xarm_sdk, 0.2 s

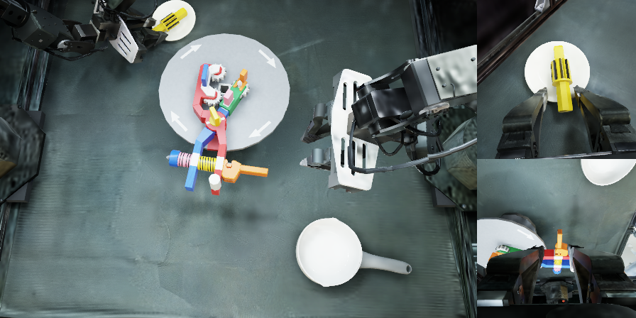R -61 -116 225, 4 34 -94, -99 11 0, 29. L 296 166 18, 50 -67 -54, -80 -60 0, 34. Camera -263 -23 776, 33 1 -95, 2 -100 0
right.set_servo_cartesian([-60.8, -116.0, 225.1, 180.0, 19.9, -96.4])
right.set_gripper_position(381)
left.set_servo_cartesian([295.7, 166.4, 18.4, -179.6, -57.3, -53.7])
left.set_gripper_position(440)

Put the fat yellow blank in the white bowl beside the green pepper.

right.set_servo_cartesian([-60.7, -116.0, 225.1, 179.9, 20.0, -96.4])
right.set_gripper_position(387)
left.set_servo_cartesian([295.7, 166.3, 18.5, -179.6, -57.3, -53.8])
left.set_gripper_position(443)
